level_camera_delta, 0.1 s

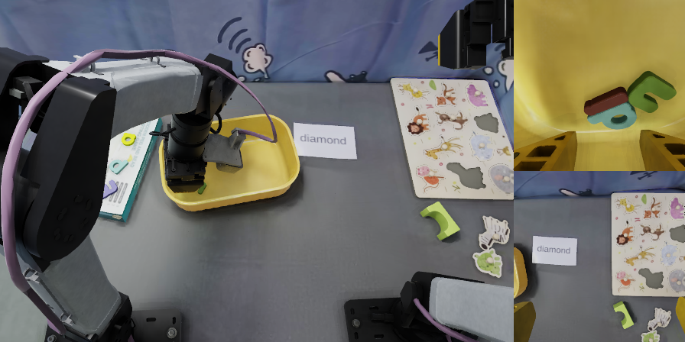R 290 315 313, -2 88 47, 100 0 4, 94. L -119 597 287, -23 97 -5, 17 -1 -99, 43. Camera 625, 3 90 44, 100 -3 0

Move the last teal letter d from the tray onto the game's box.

R500500500 L500512499501500500501
